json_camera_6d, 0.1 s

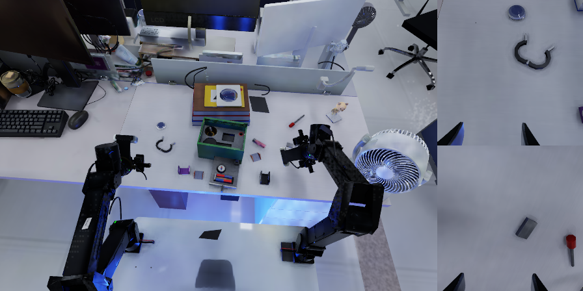R 329 25 989, -5 5 100, -24 -97 4, 47. L -308 46 871, 3 -22 97, 100 7 -1, 42. Camera 932, 2 -52 -85
{"right": {"position": [0.329, 0.025, 0.989], "rotation": [-0.969, 0.239, -0.062, -0.242, -0.970, 0.037], "gripper": 0.047}, "left": {"position": [-0.308, 0.046, 0.871], "rotation": [0.062, -0.973, -0.222, 0.998, 0.066, -0.014], "gripper": 0.042}}

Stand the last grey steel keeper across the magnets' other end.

{"right": {"position": [0.328, 0.020, 1.001], "rotation": [-0.906, 0.419, -0.056, -0.422, -0.905, 0.060], "gripper": 0.047}, "left": {"position": [-0.308, 0.045, 0.871], "rotation": [0.063, -0.972, -0.226, 0.998, 0.068, -0.012], "gripper": 0.041}}
